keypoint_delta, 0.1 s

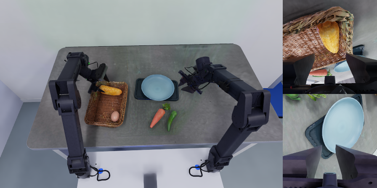R 215 753 563, -48 83 28, -71 -55 43, 26. L -204 780 588, 57 82 0, 31 -22 92, 64. Camera 877, 0 83 56, 100 0 0

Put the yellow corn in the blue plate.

R500500500500500500500500500 L502499499507493503506496495
